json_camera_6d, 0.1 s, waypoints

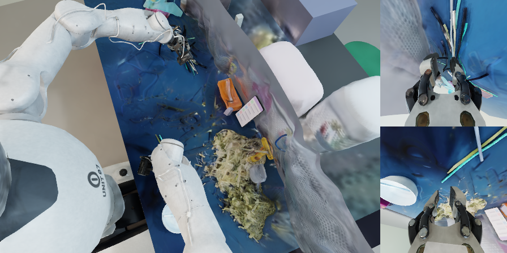R -62 179 834, -2 35 94, 17 -92 35, 25. L -26 -392 1048, 48 5 88, -81 42 41, 25. Camera 943, 0 -35 -94
{"right": {"position": [-0.062, 0.179, 0.834], "rotation": [-0.986, -0.161, 0.042, 0.166, -0.921, 0.351], "gripper": 0.025}, "left": {"position": [-0.026, -0.392, 1.048], "rotation": [0.344, 0.907, -0.242, -0.809, 0.417, 0.413], "gripper": 0.025}}

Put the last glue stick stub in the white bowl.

{"right": {"position": [-0.141, 0.108, 0.901], "rotation": [-0.939, 0.321, -0.124, -0.344, -0.876, 0.338], "gripper": 0.026}, "left": {"position": [-0.026, -0.393, 1.048], "rotation": [0.342, 0.909, -0.239, -0.809, 0.414, 0.418], "gripper": 0.026}}
